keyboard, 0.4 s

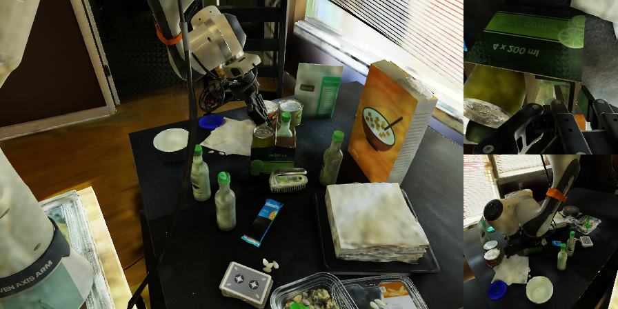R 89 513 723, 49 83 -27, 18 21 96, 22. Camera 623, -2 65 76, 100 3 0

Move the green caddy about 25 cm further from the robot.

> f1 s1 x1
